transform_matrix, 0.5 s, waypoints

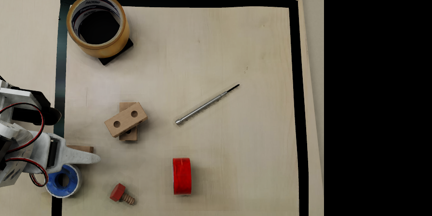R 128 -70 74, 1 0 -100, -99 14 -1, 75. Camera 286 -73 549, -1 14 -99, 100 1 -1
matrix: -0.140 -0.990 0.006 0.128 -0.990 0.140 0.000 -0.070 -0.001 -0.006 -1.000 0.074; gripper: 0.075

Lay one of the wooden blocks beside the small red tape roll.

matrix: -0.078 -0.997 -0.018 0.120 -0.997 0.078 0.015 -0.071 -0.014 0.019 -1.000 0.021; gripper: 0.076
